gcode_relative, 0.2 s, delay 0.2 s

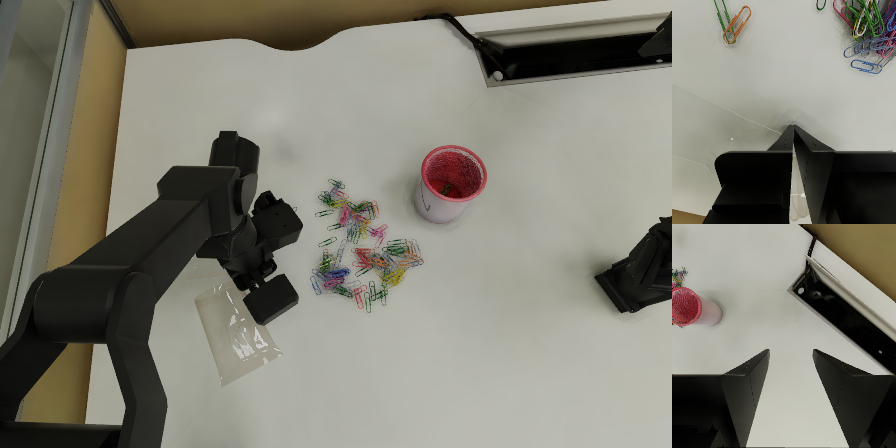R 255 -411 216, 30 15 -94, 37 -93 -3, 50. L 257 182 14, -1 1 -100, -99 -16 1, 0. Camera 49 141 598, 36 -16 -92, -43 -91 0

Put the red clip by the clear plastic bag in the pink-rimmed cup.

T1 G91 G1 X0.0 Y0.0 Z0.0 A0.0 B0.0 C0.0 S49.6
T2 G91 G1 X0.2 Y-3.6 Z-0.1
